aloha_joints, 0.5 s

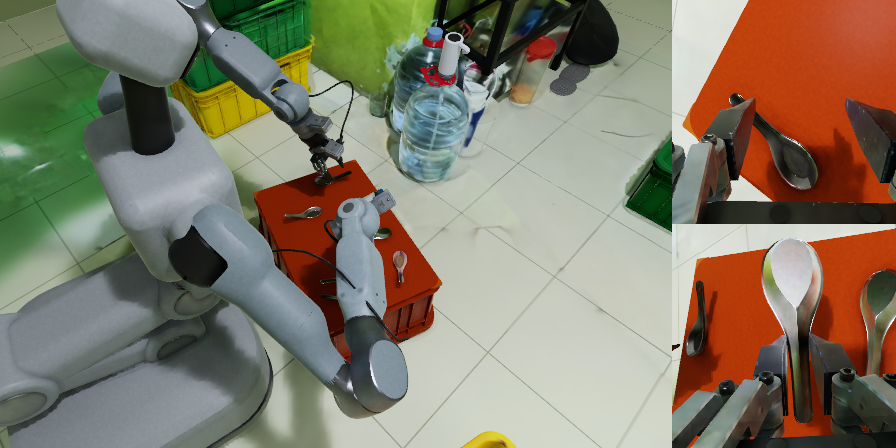R joints -27 37 -30 120 118 -18 44, 448 -41 351, 46 50 -74, 8 -85 -52, 16. L joints -41 -40 98 -114 -76 42 -6, 473 140 345, 36 -20 -91, -87 -41 -25, 58. Camera -52 -659 1318, 33 51 -79, 84 -55 0
[-0.723, -0.692, 1.711, -1.982, -1.324, 0.733, -0.096, 0.57, -0.467, 0.637, -0.522, 2.086, 2.067, -0.320, 0.771, 0.15]

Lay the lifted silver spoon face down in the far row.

[-0.746, -0.799, 1.770, -1.762, -2.021, 0.751, -0.363, 0.57, -0.181, 1.175, -0.758, 1.808, 2.151, -0.181, 1.534, 0.00]
